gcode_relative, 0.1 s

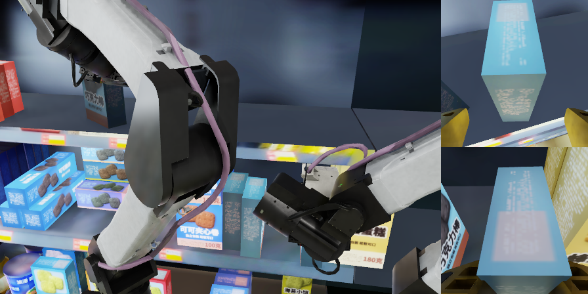R 188 -73 110, 91 -4 -41, -2 -100 3, 34. L 188 242 359, 84 -22 -50, -27 -96 -1, 74. Camera -401 4 487, 91 15 -38, 16 -99 0

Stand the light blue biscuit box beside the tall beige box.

T1 G91 G1 X-0.2 Y0.0 Z0.4 A0.0 B0.0 C0.0 S22.9
T2 G91 G1 X0.0 Y0.0 Z0.0 A0.0 B0.0 C0.0 S75.0
